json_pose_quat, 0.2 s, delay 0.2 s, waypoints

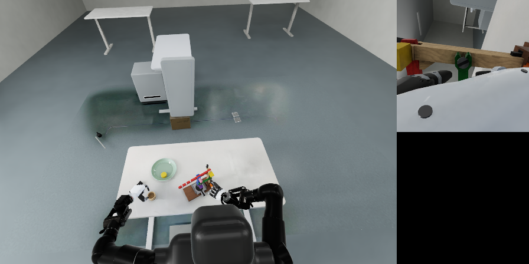R 449 -54 127, 92 39 -1, 5 -14 -99, 29, tips -26 116 186, -32 169 207, -38 125 157, -59 130 148, -79 136 140. L 416 388 57, 1 -50 -87, 100 1 0, 42, tips 9 111 197, 11 186 203, 23 127 151, 45 133 146, 66 138 140. Camera -45 34 1238, 65 -2 -76, -5 -100 -2
{"right": {"position": [0.449, -0.054, 0.127], "rotation": [0.557, -0.620, 0.346, -0.432], "gripper": 0.029, "thumb": [-0.026, 0.116, 0.186], "index": [-0.032, 0.169, 0.207], "middle": [-0.038, 0.125, 0.157], "ring": [-0.059, 0.130, 0.148], "little": [-0.079, 0.136, 0.140]}, "left": {"position": [0.416, 0.388, 0.057], "rotation": [0.185, 0.681, 0.685, -0.181], "gripper": 0.042, "thumb": [0.009, 0.111, 0.197], "index": [0.011, 0.186, 0.203], "middle": [0.023, 0.127, 0.151], "ring": [0.045, 0.133, 0.146], "little": [0.066, 0.138, 0.140]}}

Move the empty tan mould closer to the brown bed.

{"right": {"position": [0.448, -0.055, 0.127], "rotation": [0.557, -0.620, 0.345, -0.432], "gripper": 0.034, "thumb": [-0.026, 0.117, 0.185], "index": [-0.032, 0.169, 0.206]}, "left": {"position": [0.416, 0.386, 0.051], "rotation": [0.183, 0.682, 0.685, -0.181], "gripper": 0.082, "thumb": [0.009, 0.097, 0.196], "index": [0.007, 0.203, 0.198]}}
